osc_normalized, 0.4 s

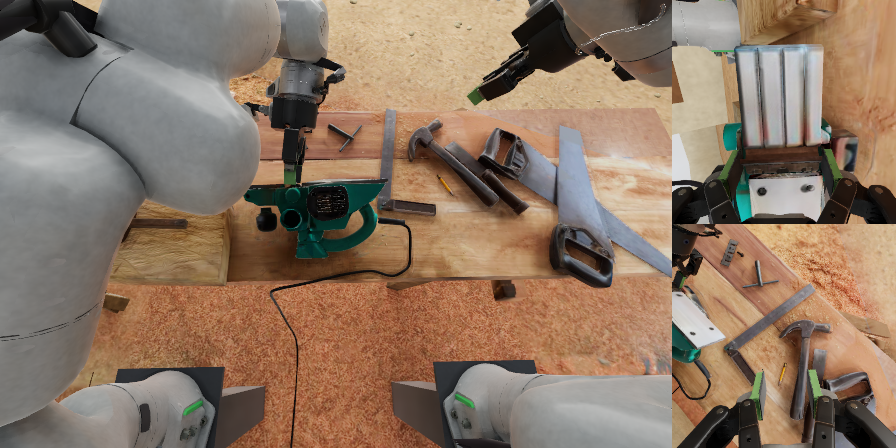R 512 -270 273, 30 32 -90, 73 -68 0, 45. L 429 77 94, -83 13 -54, 54 -5 -84, 82. Camera 68 5 694, 40 -3 -91, -2 -100 2

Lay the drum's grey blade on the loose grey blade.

[0.000, 0.000, 0.000, 0.000, 0.000, 0.000, -0.02, 0.069, 0.063, 0.039, -0.001, -0.005, 0.004, 0.04]
